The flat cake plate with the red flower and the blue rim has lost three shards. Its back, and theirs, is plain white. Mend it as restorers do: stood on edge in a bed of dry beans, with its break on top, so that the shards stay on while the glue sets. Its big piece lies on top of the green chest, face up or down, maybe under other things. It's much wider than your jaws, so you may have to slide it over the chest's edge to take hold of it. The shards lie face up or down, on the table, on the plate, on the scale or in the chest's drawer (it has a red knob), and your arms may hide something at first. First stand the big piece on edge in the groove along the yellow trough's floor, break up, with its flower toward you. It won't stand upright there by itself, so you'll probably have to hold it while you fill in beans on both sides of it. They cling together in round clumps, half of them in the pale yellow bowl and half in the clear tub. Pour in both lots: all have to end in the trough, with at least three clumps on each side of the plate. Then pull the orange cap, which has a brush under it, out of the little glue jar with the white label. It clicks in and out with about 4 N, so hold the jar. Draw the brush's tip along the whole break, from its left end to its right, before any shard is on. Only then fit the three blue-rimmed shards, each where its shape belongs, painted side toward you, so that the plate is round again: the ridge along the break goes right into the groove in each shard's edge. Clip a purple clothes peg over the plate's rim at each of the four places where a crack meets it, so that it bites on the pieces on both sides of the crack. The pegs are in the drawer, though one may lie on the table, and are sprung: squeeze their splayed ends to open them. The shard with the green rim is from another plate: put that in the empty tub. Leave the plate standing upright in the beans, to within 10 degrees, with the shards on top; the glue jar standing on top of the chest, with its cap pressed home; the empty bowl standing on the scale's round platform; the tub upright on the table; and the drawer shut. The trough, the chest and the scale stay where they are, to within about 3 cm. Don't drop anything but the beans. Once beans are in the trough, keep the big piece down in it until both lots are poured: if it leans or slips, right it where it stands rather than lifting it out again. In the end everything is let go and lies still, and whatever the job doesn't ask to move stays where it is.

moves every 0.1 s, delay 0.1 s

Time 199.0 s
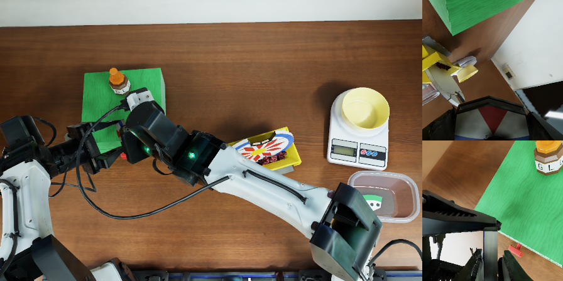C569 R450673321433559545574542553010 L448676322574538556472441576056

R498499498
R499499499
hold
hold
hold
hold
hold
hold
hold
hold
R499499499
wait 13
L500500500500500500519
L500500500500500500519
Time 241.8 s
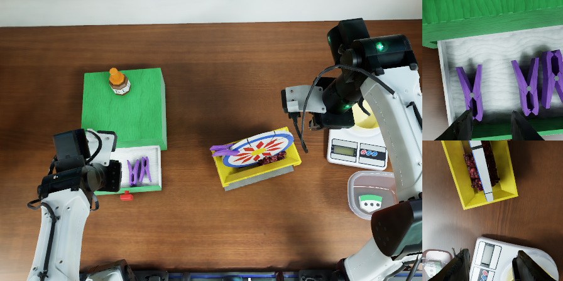C569 R551672326483599502498497600030 L433706309503592539600499495032

L488527493496491501500
L494518493497495501500
L495512492498496502500
L495509491498496502500
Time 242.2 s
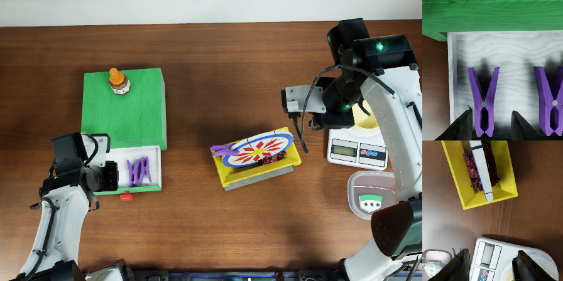C569 R551672326483599502498497600030 L431712309502593538600497503032

L495508492498497502500
L495508492498497502500
L495508492498497502500
L495506494498497502500
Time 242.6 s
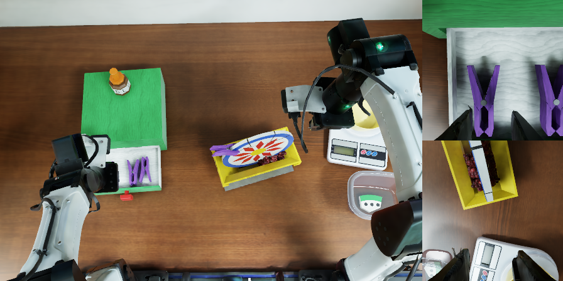C569 R551672326483599502498497600030 L430713308501593537600497504032

L496503496
L497501498
hold
hold
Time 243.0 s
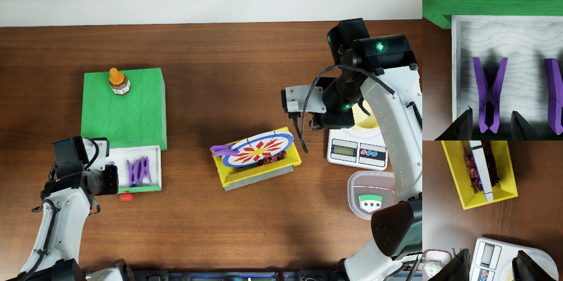C569 R551672326483599502498497600030 L429714307499593536600499506032

hold
hold
L500501501
L499502501
L499506500498500500500
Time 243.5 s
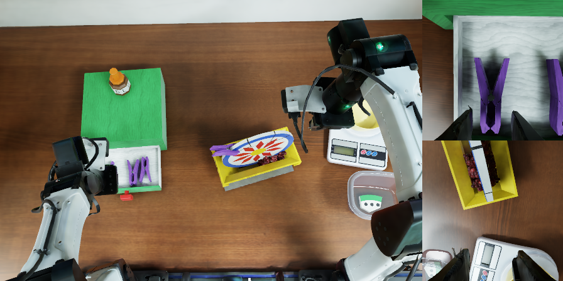C569 R551672326483599502498497600030 L429714307499593536600499506032

L500510500497501500500
L501509499497501500500
L501508499497501499500
L501509499497501499500
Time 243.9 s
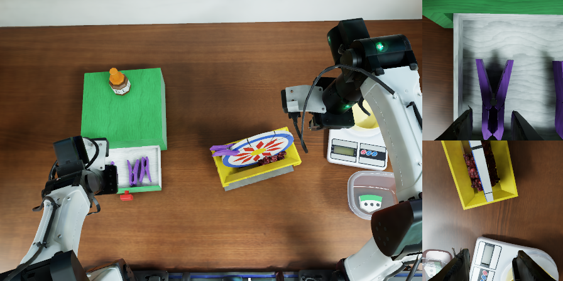C569 R551672326483599502498497600030 L429716307499594535600499507032

L501510500497501499500
L501510500497501499500
L502510499496501499500
L502508499497501499500
